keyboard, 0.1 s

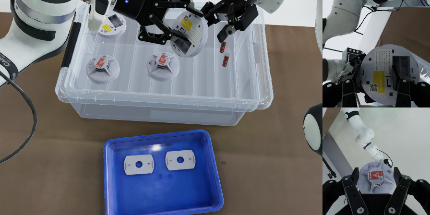R 100 519 484, -61 15 -78, 65 -47 -60, 70. L 59 466 464, 89 43 -13, -44 80 -40, 54. Camera 910, -1 87 50, 100 1 0

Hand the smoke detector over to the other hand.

R> a1 s1 x1 L> x40
